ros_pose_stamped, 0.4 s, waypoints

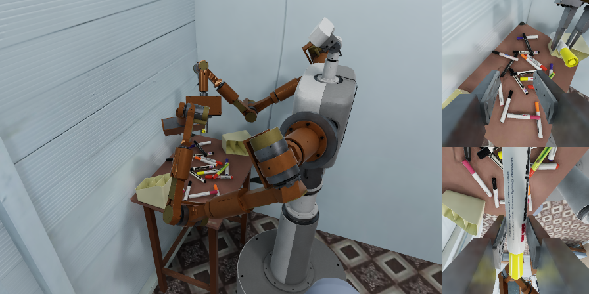R 436 -76 256, -18 43 -88, -93 -37 2, 15. L 464 52 311, 33 -61 -72, -83 -55 8, 29. Camera -75 994 971, 31 -77 -56, -93 -37 0
right_pose: {position: {x: 0.4357, y: -0.0757, z: 0.2564}, orientation: {x: -0.801, y: 0.548, z: 0.203, w: 0.128}}
right_gripper: {position: 0.0153}
left_pose: {position: {x: 0.4635, y: 0.0516, z: 0.3112}, orientation: {x: 0.824, y: -0.427, z: 0.307, w: 0.209}}
left_gripper: {position: 0.0288}

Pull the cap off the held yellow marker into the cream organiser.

right_pose: {position: {x: 0.4670, y: -0.0493, z: 0.2989}, orientation: {x: -0.800, y: 0.527, z: 0.243, w: 0.155}}
right_gripper: {position: 0.0000}
left_pose: {position: {x: 0.4394, y: 0.0187, z: 0.3441}, orientation: {x: 0.748, y: -0.498, z: 0.366, w: 0.242}}
